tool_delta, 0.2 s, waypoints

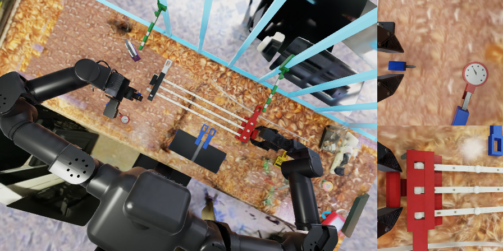R 357 981 -67, -31 94 16, 45 0 89, 56. L -268 951 130, 6 100 -3, -91 7 41, 35. Camera 996, 0 100 -2, 100 0 0

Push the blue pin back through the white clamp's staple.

R500500500500500500458 L501502502496500503501
